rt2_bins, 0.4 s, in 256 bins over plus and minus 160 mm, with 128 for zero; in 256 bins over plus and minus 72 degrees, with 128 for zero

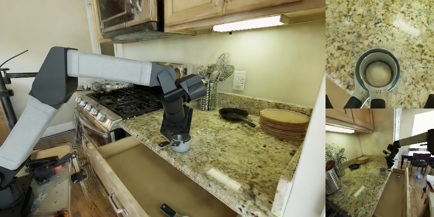R 493 -97 73, 43 39 -81, 69 -73 1, 44. Camera 222 -498 361, 45 83 -33, 87 -48 -3

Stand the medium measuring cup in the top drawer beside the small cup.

0 128 128 128 128 128 128 104
